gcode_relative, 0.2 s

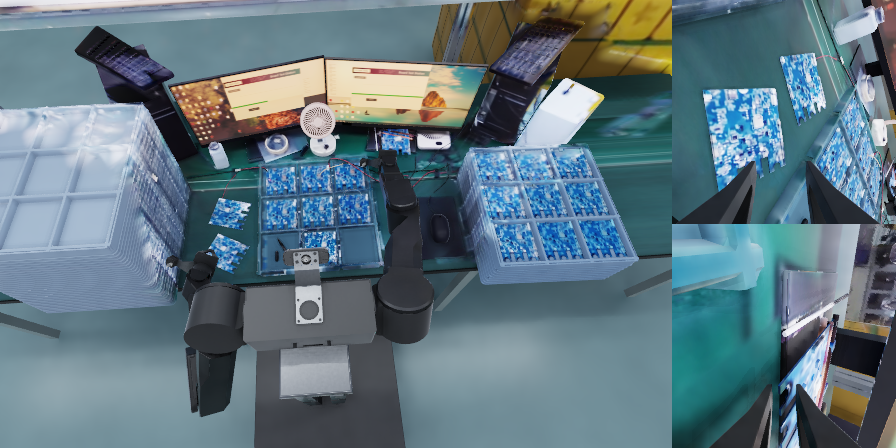R 730 -303 27, 86 -10 -51, 50 -5 86, 16. L 292 344 122, 79 2 -61, 55 -44 71, 35. Camera -198 -47 1250, 46 -2 -89, -7 -100 -1

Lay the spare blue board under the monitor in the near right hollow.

T1 G91 G1 X0.7 Y-0.5 Z1.5 A0.0 B-0.1 C-0.1 S6.1
T2 G91 G1 X0.0 Y0.0 Z0.0 A0.0 B0.0 C0.0 S34.4
